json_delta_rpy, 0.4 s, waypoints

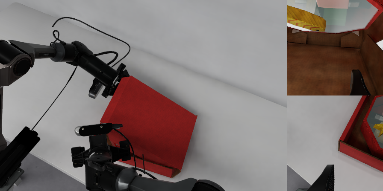R 143 13 151, 55 39 -74, 59 -81 1, 99. L 377 48 121, 7 -87 -48, 99 12 -8, 40. Camera -201 -297 984, 54 28 -79, 46 -89 0

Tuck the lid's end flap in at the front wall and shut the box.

{"right": {"position": {"x": 5.5, "y": -100.2, "z": 5.0}, "rotation": {"roll": -3.9, "pitch": 5.0, "yaw": 16.5}}, "left": {"position": {"x": -3.4, "y": 82.6, "z": 39.8}, "rotation": {"roll": 3.9, "pitch": -4.3, "yaw": 0.1}, "grip": 0.41}}
